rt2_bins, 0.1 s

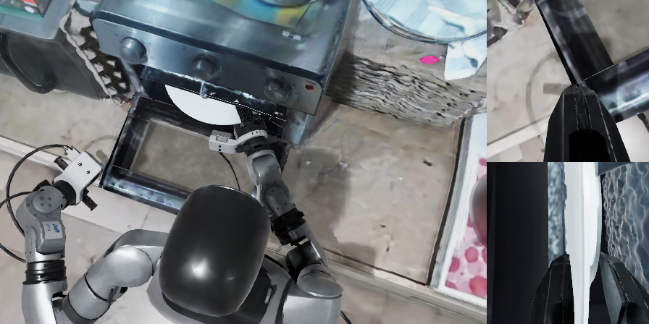R 359 101 107, 80 60 -5, 8 -2 100, 22. L 129 328 82, 72 -10 -69, -39 -88 -27, 0. Camera -3 -33 950, 27 9 -96, 32 -95 0

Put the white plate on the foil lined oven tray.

0 129 127 128 128 128 127 115 128 128 128 128 128 128 255
